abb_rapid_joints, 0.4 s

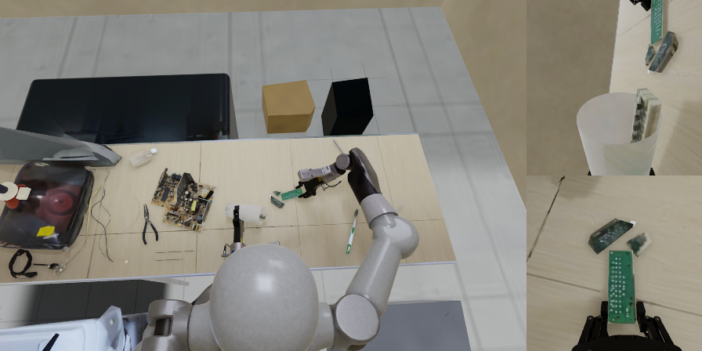R joints 76 36 -99 -45 41 -17 76, 485 -175 18, -16 62 -76, 97 26 0, 35. L joints 13 21 50 -118 76 57 -6, 375 84 70, 97 2 -24, -23 -16 -96, 62. Camera 67 -2 1179, 39 -1 -92, -1 -100 1
T_ROB_R: MoveAbsJ [75.9,36.4,-98.5,-44.7,41.3,-17.3,75.7], vmax, fine, tool0;
T_ROB_R: g_MoveTo 35.0;
T_ROB_L: MoveAbsJ [13.1,20.8,50.1,-118.1,76.5,56.5,-6.2], vmax, fine, tool0;
T_ROB_L: g_MoveTo 62.1;

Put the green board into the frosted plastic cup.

T_ROB_R: MoveAbsJ [77.0,38.2,-98.5,-47.9,41.2,-15.1,75.2], vmax, fine, tool0;
T_ROB_R: g_MoveTo 0.0;
T_ROB_L: g_MoveTo 21.6;
